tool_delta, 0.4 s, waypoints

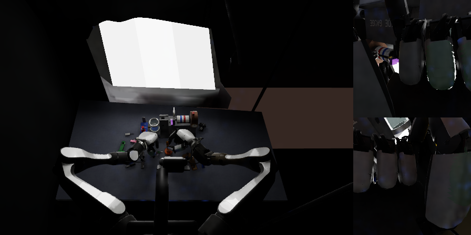R -26 1047 536, -96 21 -17, 19 6 -98, 7, tips 30 89 67, 32 55 71, 19 75 5, 35 73 -7, 50 72 -24. L -94 1106 536, 77 63 -5, 5 2 100, 27, tips 38 -105 66, 38 -52 68, 19 -76 8, 34 -73 -5, 46 -74 -24. Camera 1137, 1 82 57, 100 -2 0

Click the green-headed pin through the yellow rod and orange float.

R506503498500502501493t501502500i500499500 L510508494499501500506t500501500i500499500m500500500
